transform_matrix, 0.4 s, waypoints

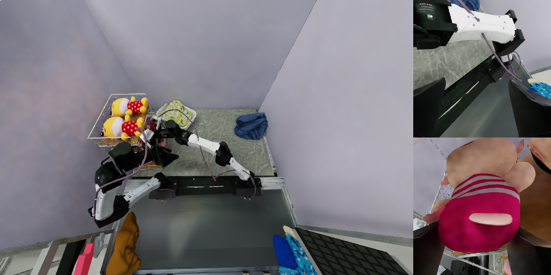R 211 357 312, -4 100 -3, 87 2 -49, 69. L 72 165 424, 55 -79 -26, -59 -59 56, 85. Camera -174 10 971, 52 -2 -86, -2 -100 1
right matrix: 0.490 0.871 -0.036 0.211 0.040 0.019 0.999 0.357 0.871 -0.491 -0.026 0.312; gripper: 0.069
left matrix: 0.595 -0.586 0.550 0.072 0.157 -0.586 -0.795 0.165 0.788 0.560 -0.257 0.424; gripper: 0.085

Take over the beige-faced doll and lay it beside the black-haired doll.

right matrix: 0.508 0.861 -0.035 0.206 0.037 0.019 0.999 0.362 0.861 -0.509 -0.022 0.303; gripper: 0.029
left matrix: 0.595 -0.586 0.550 0.072 0.157 -0.586 -0.795 0.165 0.788 0.559 -0.257 0.424; gripper: 0.086
